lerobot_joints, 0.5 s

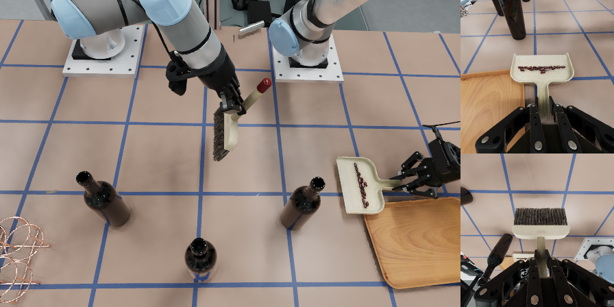R joints 116 -80 104 -128 -67 117, 426 98 238, 1 45 -89, -100 0 -1, 20. L joints -46 -122 -97 -77 66 141, 534 555 39, 0 -57 -82, -100 1 -1, 27. Camera 872 47 801, -49 4 -87, 1 100 4
{"right_j1.pos": 115.5, "right_j2.pos": -80.3, "right_j3.pos": 104.3, "right_j4.pos": -127.9, "right_j5.pos": -67.1, "right_j6.pos": 117.3, "right_grip.pos": 23, "left_j1.pos": -45.6, "left_j2.pos": -121.8, "left_j3.pos": -97.3, "left_j4.pos": -76.9, "left_j5.pos": 65.6, "left_j6.pos": 140.8, "left_grip.pos": 31}

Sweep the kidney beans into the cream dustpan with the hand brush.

{"right_j1.pos": 114.0, "right_j2.pos": -81.3, "right_j3.pos": 104.0, "right_j4.pos": -123.4, "right_j5.pos": -72.5, "right_j6.pos": 114.8, "right_grip.pos": 0, "left_j1.pos": -46.0, "left_j2.pos": -126.3, "left_j3.pos": -88.7, "left_j4.pos": -81.5, "left_j5.pos": 64.9, "left_j6.pos": 140.7, "left_grip.pos": 0}
